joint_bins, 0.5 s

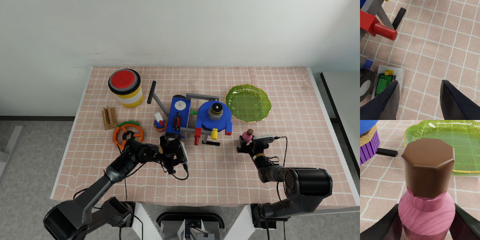R joints 1 95 -11 -10 -54 1, 331 -265 62, 88 13 -45, 15 -99 1, 46. L joints -35 69 -56 -25 52 49, 197 61 195, 19 -51 -84, -96 -28 -5, 41. Camera -42 36 947, 47 2 -88, 1 -100 -2

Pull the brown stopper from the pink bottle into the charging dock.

147 65 140 107 177 150 1 121 142 117 126 133 134 101
